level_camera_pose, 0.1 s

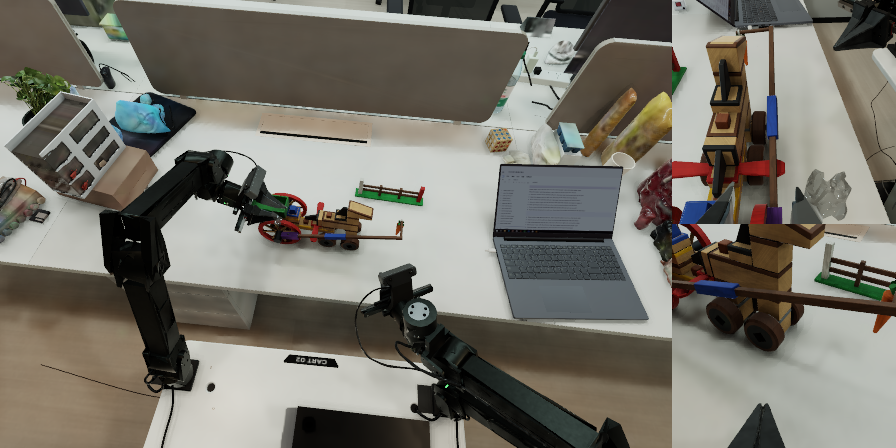R 128 772 327, -33 35 88, 94 0 35, 0. L -121 717 472, 93 33 -16, -17 0 -98, 30. Camera 888, 2 85 52, 100 -2 0
R532693332467535588594500535000 L470679368593533484483500402030

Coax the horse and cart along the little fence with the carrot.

R530693335473537589596502529000 L466677369593533483482500402030
